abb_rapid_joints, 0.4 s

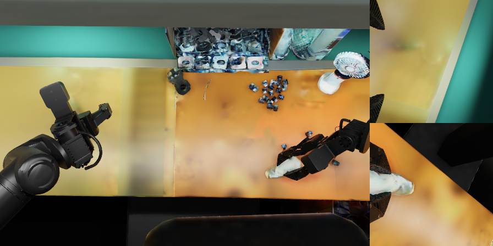R joints -25 -51 68 -66 14 -33 50, 210 -257 17, -30 44 -85, 84 55 -1, 30. L joints 11 54 -26 -114 87 15 59, 357 329 114, 48 21 -85, 39 -92 0, 95. Camera 165 42 988, 19 0 -98, 1 -100 0
T_ROB_R: MoveAbsJ [-24.9,-51.4,68.1,-65.9,13.8,-33.1,50.2], vmax, fine, tool0;
T_ROB_R: g_MoveTo 30.3;
T_ROB_L: MoveAbsJ [11.0,53.6,-25.6,-114.3,86.9,15.1,59.0], vmax, fine, tool0;
T_ROB_L: g_MoveTo 94.5;

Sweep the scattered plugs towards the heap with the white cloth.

T_ROB_R: MoveAbsJ [-27.6,-45.2,64.7,-61.6,6.4,-23.4,51.8], vmax, fine, tool0;
T_ROB_R: g_MoveTo 0.0;
